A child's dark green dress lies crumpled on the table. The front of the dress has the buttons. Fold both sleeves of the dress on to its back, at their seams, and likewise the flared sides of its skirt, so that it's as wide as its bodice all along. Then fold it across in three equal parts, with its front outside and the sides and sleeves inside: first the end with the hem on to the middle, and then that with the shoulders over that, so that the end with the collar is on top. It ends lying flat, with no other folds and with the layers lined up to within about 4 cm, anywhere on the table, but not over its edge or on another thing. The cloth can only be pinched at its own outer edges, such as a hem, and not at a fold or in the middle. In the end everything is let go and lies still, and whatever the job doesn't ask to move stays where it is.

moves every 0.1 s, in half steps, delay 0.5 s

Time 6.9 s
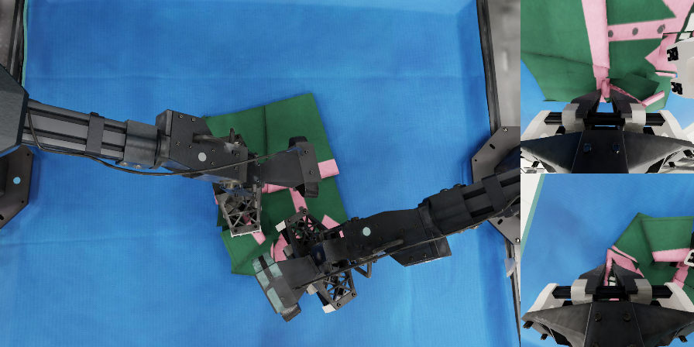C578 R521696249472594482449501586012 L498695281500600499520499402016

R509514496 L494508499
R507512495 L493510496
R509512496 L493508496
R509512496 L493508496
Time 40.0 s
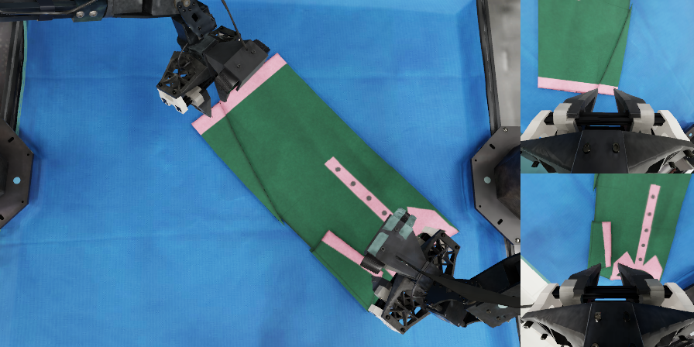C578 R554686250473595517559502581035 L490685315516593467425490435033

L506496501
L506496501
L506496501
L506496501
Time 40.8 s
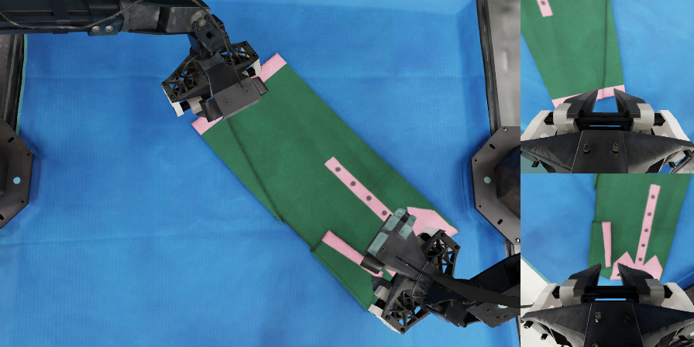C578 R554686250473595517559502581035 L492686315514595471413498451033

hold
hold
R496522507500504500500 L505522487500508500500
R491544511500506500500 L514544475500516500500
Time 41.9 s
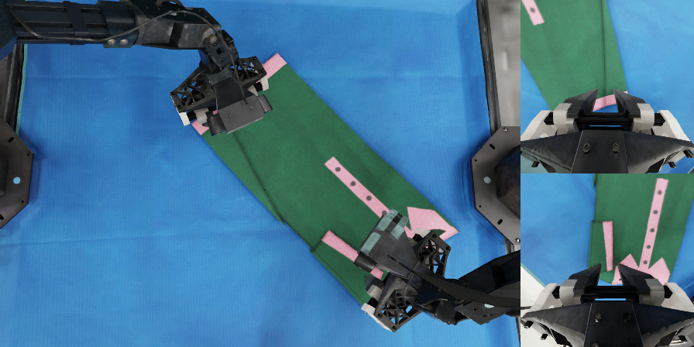C578 R552692251473595517561503579035 L494694311512595471409499459033

R509518512 L490520497
R511518513503502495500 L489520499
R513518514503502495500 L488518500
R513516514503502495500 L488520498
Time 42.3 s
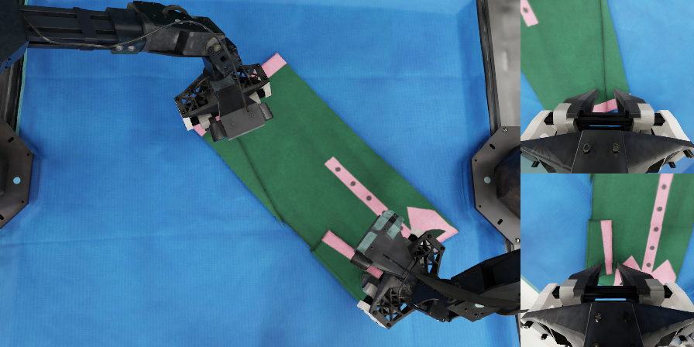C578 R551695250472594517561504579034 L495695311513595471409500459034

R511518513503502495500 L488518498
R513518514504502493500 L488520498
R512516516503504495500 L488518500
R515516515503504495500 L488518498
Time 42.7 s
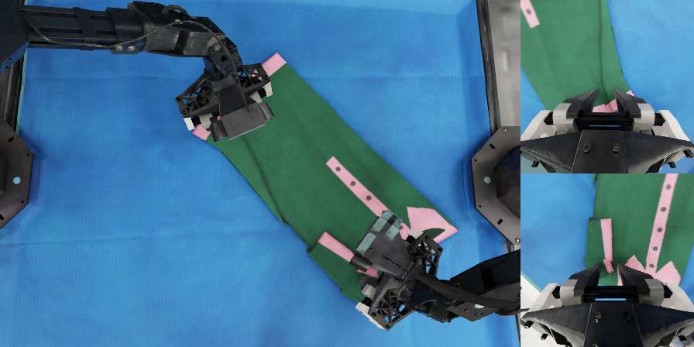C578 R551695250471594516560505580034 L496695311514595471409501459034

R513516514503504495500 L488520498
R515516515504504493500 L488518498
R515516515504502493500 L487518499
R513516514503502495500 L488520498
R515516515503504495500 L488518498
R513512514503502495500 L488514498
R513508514504502493500 L488506500
R515510515504502493466 L488508498497500505466
R515510515503504495466 L488508498498500504466
R516512513503504495480 L493508501499500502479
R514512508503502495491 L490510501501500503488
R512512507503502495491 L487510502500500504488
R512512507503502495491 L489508503500500504488
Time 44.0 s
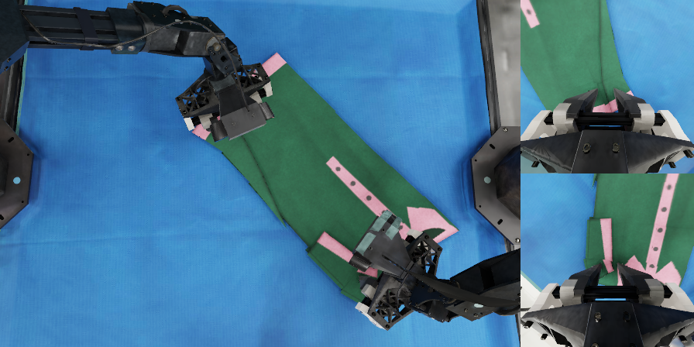C578 R551695250471594516560505580022 L495695310513595470409500459022

R512510507 L490508501
R512510507 L491508500
R512510507 L492508502
R512510507 L492506502
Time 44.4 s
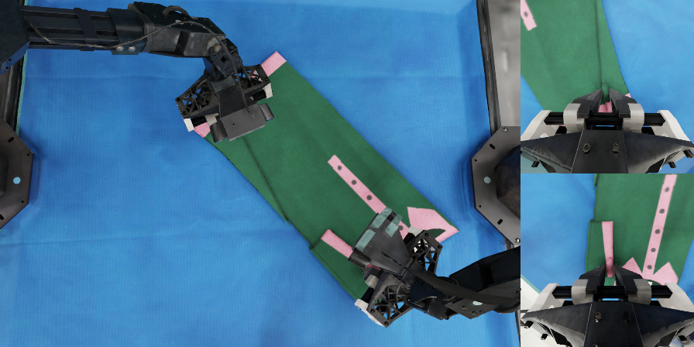C578 R551695251472594517561504579011 L495695310513595471409500459013

R511510506 L494506503
R511510506 L494506503
R511510506 L494506503
R511510506 L492506502
R511510504 L494506503
R511510506 L494504503
R511510506 L494506503
R511510506 L494506503
R511510506 L494506503
R512510507 L494506503
R511510506 L494506503
R507478499 L488474493
R504446493502498496491 L481442485501498503490
R501398487501494498491 L471392466502492501490
R491358479496492503491 L470350451503486499490
R491336479495488504491 L461328430504480500490
R495330481495484504491 L452324417506478501490
R495324484495480504491 L443322405507472499490
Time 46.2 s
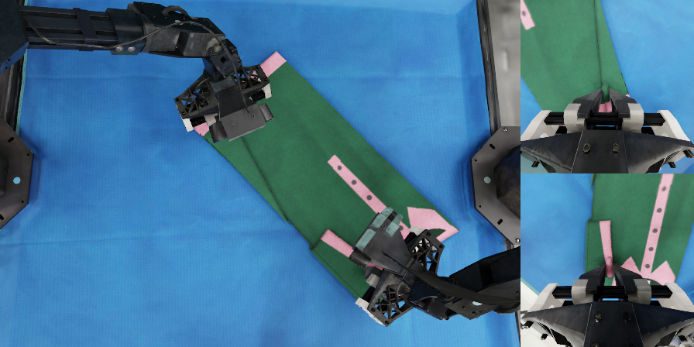C578 R552691252475595519561500579011 L492692309510595471409496458012

R496324486495478504491 L440322398507466499490
R491328491495476504491 L437330390507464499490
R489332494495474504491 L438334388508462498490
R485338498496474507491 L444336387507458495490
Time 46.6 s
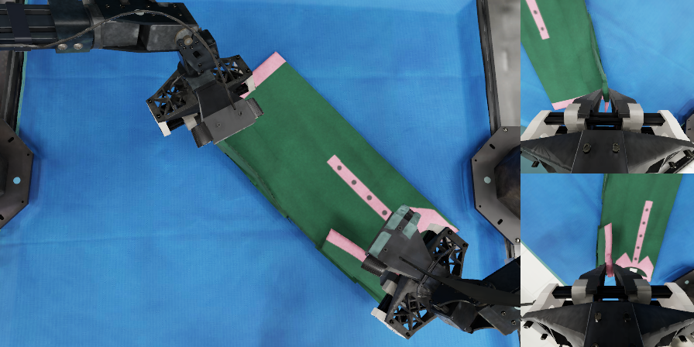C578 R552668250473595517556500583011 L486668300511596474416495447012

R481342501495476509491 L448338387506458489490
R477354504497476510491 L453352390504458489490
R476364503497474510491 L456364393502456488490
R473382499500476509491 L464378405501456487490
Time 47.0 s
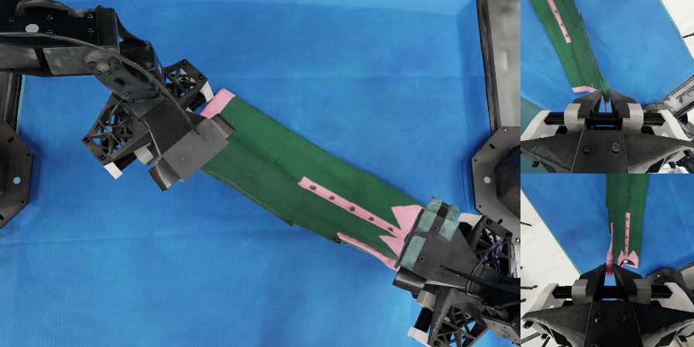C578 R551640247471595512541501591011 L474640282513597482432495427012

R472396496500476509491 L468388414499460486490
R474406493500478509491 L475400434497462485490
R475410491501480510491 L480410445496464486490
R481418489501484510491 L487418465496468486490
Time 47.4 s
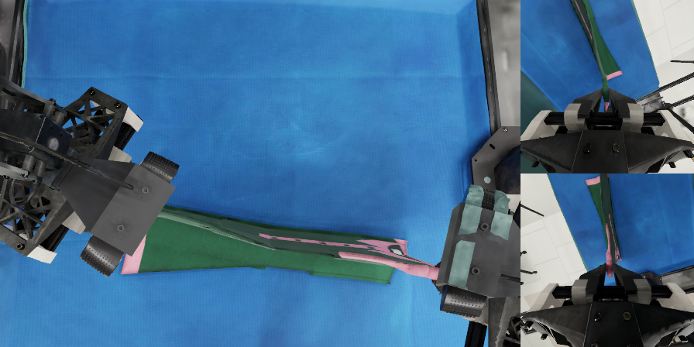C578 R548613247466594505522503598011 L464614260520597491460500408012

R485424490501486510491 L493422480495472488490
R492434493501488507491 L499434490496478491490
R495442497499490506491 L502442496496482491490
R498454499500494504491 L504456497497490494490
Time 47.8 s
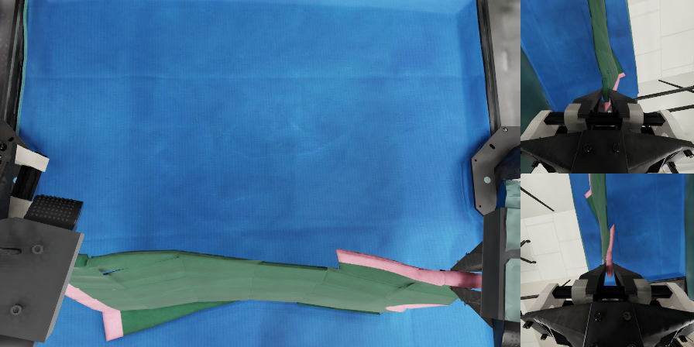C578 R545597245462592501507501600011 L459598249528596496484500401012

R498466499 L502466496498496495490
R497478501 L502480496
R497486501 L500486496
R497490501 L500492496
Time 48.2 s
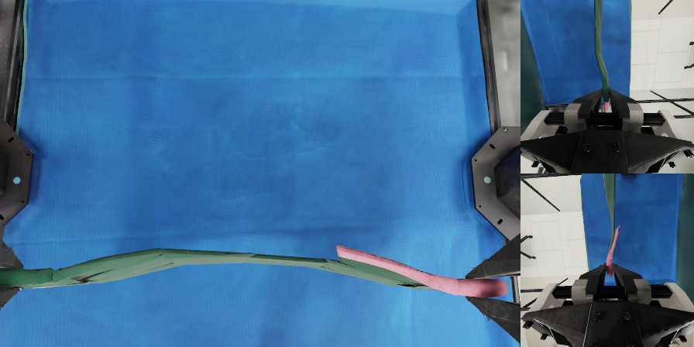C578 R543587244459591500500500600011 L458588247532595498497499400011

R500492500 L502492496
R499490502 L502492496
R497492501 L502492496
R498494499 L500494496
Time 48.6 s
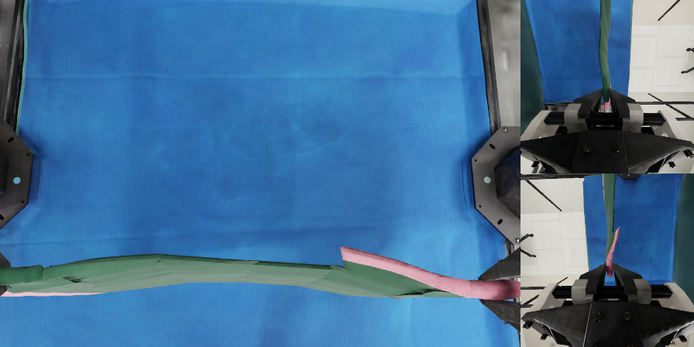C578 R543585244459591500500500600011 L458586247533594498498499400011

R500494500 L501496498
hold
hold
hold
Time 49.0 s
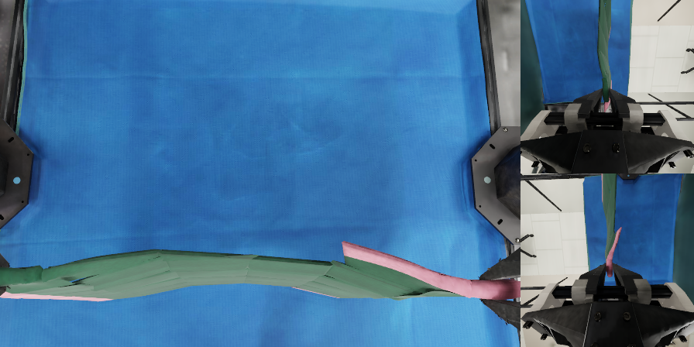C578 R543584245459591500500500600011 L458585247534594498498499400011

hold
hold
hold
hold
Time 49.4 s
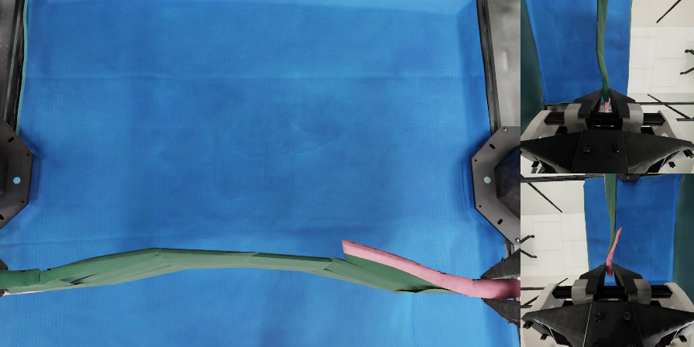C578 R543584245458591500500501600011 L458585247534594498498498400011

hold
hold
hold
hold
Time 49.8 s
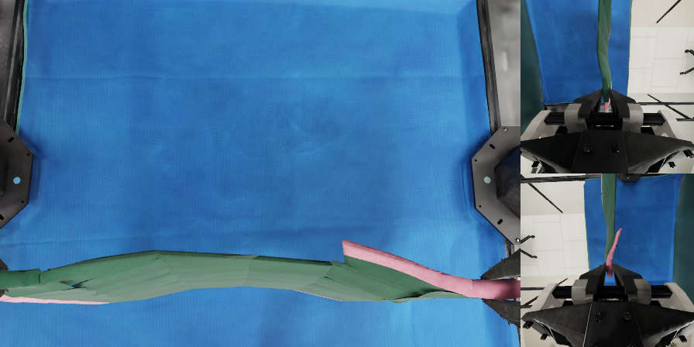C578 R543584245458591499500501600011 L458584247535594498498498400011

hold
hold
hold
hold
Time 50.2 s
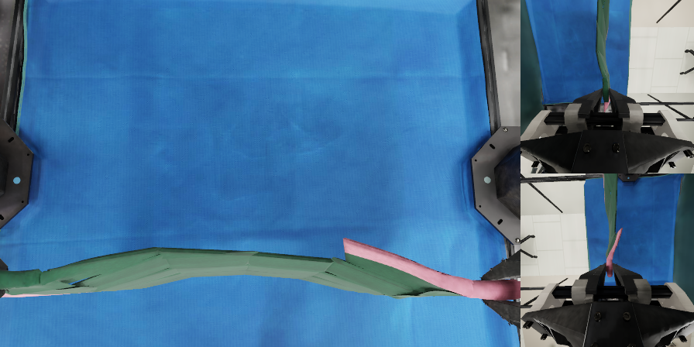C578 R543584244458591499500501600011 L458584247535594498498498400011

hold
hold
hold
hold
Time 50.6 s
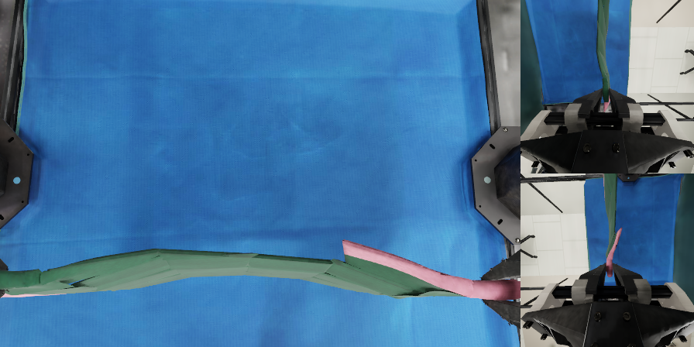C578 R543584244458591499500501600011 L458584247535594498498498400011

hold
hold
hold
hold
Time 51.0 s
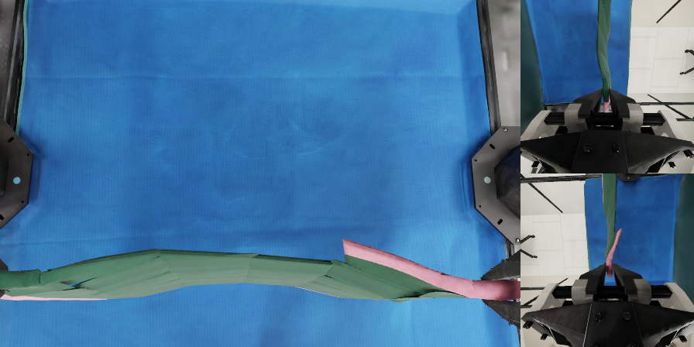C578 R543584244458591499500501600011 L458584247535594498498498400011

hold
hold
hold
hold
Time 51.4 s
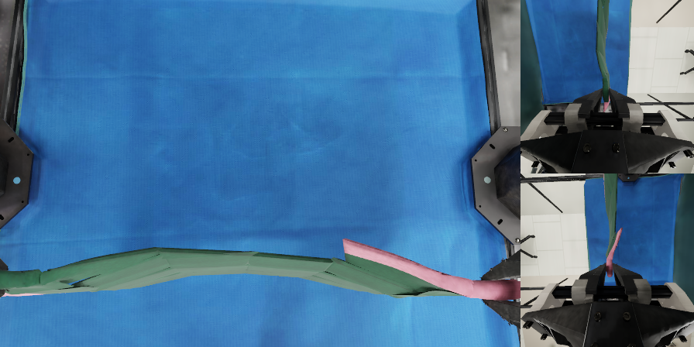C578 R543584244458591499500501600011 L458584247535594498498498400011

hold
hold
hold
hold
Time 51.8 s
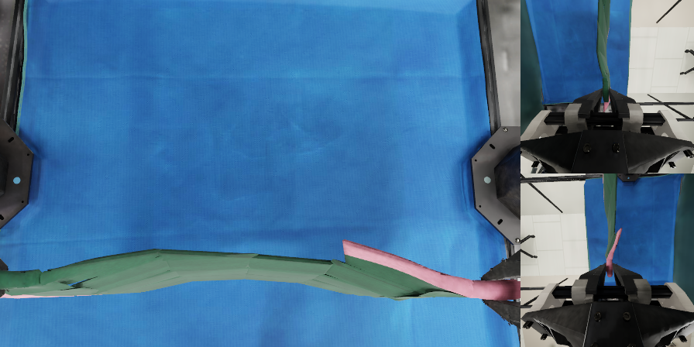C578 R543584244458591499500501600011 L458584247535594498498498400011

hold
hold
hold
hold
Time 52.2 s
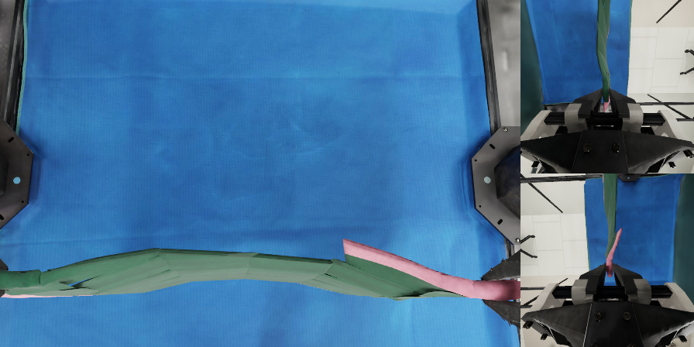C578 R543584244458591499500501600011 L458584247535594498498498400011

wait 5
R501496453 L497498452
R502494405 L494494403
R505498388 L489496387
R506500398 L490498398
R502510455 L495508456
R501526498 L498522499
R499560543 L501558544
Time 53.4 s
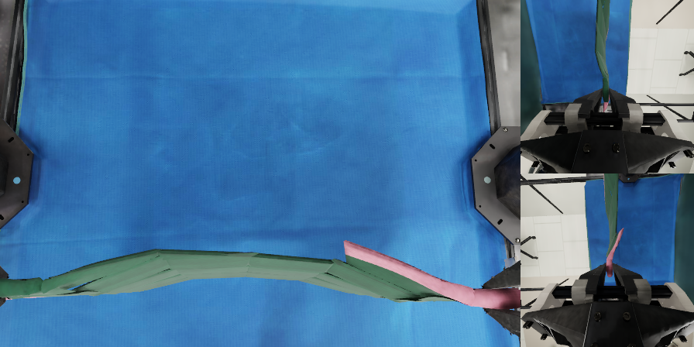C578 R543583238458591499500501600011 L459584240535594498499498400011

R501588573 L497586571
R498610606 L499608602
R500622621498504499491 L500620616
R501614635497504496491 L499614630
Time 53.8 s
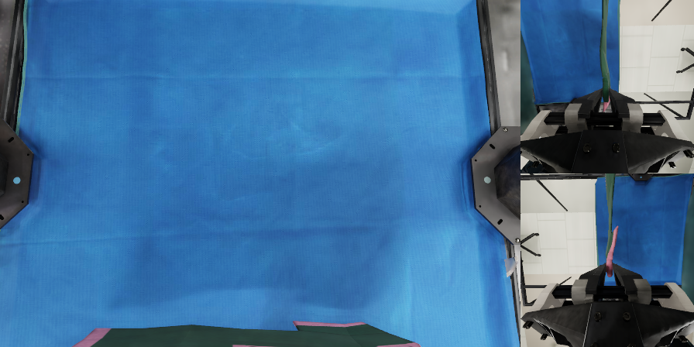C578 R544585225459591499498500600011 L457586227534594498497499400011

R503608643498502495491 L499608639
R503592652499504493491 L499590648
R504584655499504493491 L498582652
R504582655498506495491 L498582652
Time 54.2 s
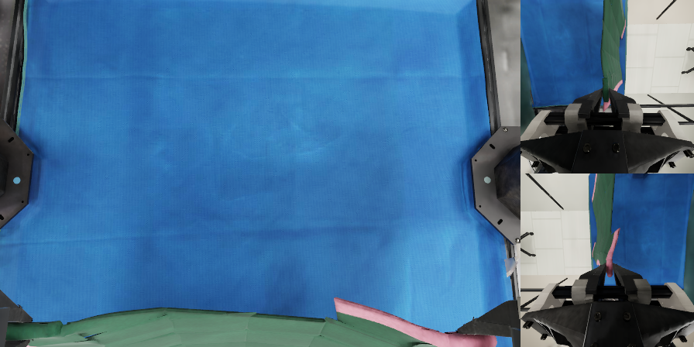C578 R544605242459591499498500600011 L458606245534594498497498400011

R504586651498504495491 L499584648
R505590649496504495491 L498590645
R505592644496506495491 L500590641
R507596641496506498491 L499596639496494503490
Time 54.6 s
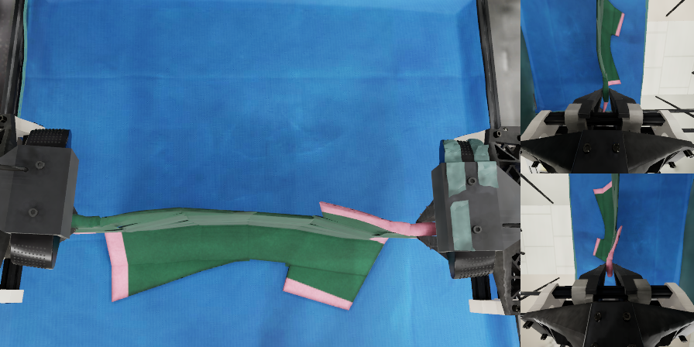C578 R544619265461592499497499600011 L458620268535594498497499400011

R504604637496506498491 L499602634496494503490
R504610634495506497491 L498608627495496502490
R504612630495506497491 L499608625
R505618619494506499491 L500614616496496500490
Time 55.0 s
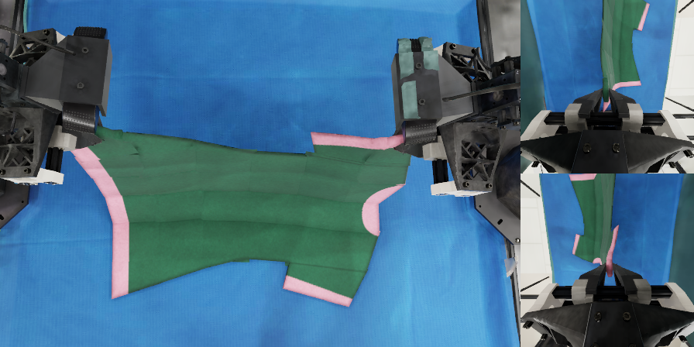C578 R545634292463593500497498600011 L458634294536593499496500400011

R506624613494508499491 L500620607496496500490
R507620595496508500491 L498616590496496500490
R506614584496506500491 L499610577496494500490
R506590556496506500491 L496586553496494500490
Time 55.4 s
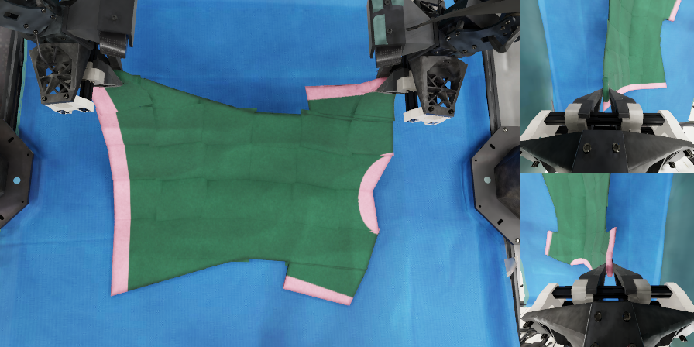C578 R545651316465594501496498600011 L459652318535594499496500400011

R508570539496506500491 L497566535
R506540517496504500491 L497538514
R508522507496506500491 L498516504
R506510501496504500491 L495506497
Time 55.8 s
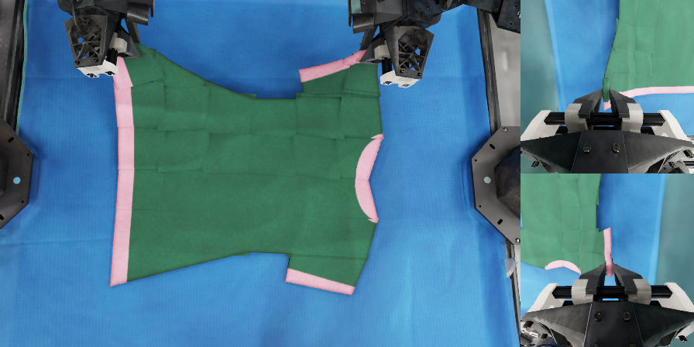C578 R545672335465594500496498600011 L459673338535594498497500400011

R507510499 L495504497
R507506499 L496504498
R509506500 L495504497
R507508499 L495504497
